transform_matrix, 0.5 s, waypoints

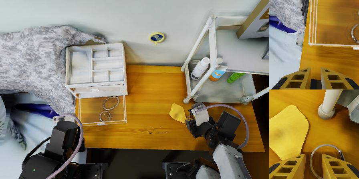R 215 -253 13, 60 24 -77, 40 -92 3, 22. L 146 222 89, 47 8 -88, 12 -99 -2, 12. Camera 65 -4 776, 35 0 -94, -1 -100 0
right matrix: 0.697 0.400 0.595 0.215 0.325 -0.916 0.235 -0.253 0.640 0.030 -0.768 0.013; gripper: 0.022
left matrix: 0.872 0.120 0.474 0.146 0.095 -0.992 0.077 0.222 0.480 -0.022 -0.877 0.089; gripper: 0.012

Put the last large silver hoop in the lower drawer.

right matrix: 0.697 0.402 0.594 0.216 0.324 -0.915 0.239 -0.252 0.640 0.025 -0.768 0.013; gripper: 0.023
left matrix: 0.894 0.055 0.444 0.149 0.050 -0.998 0.023 0.226 0.445 0.001 -0.896 0.066; gripper: 0.011
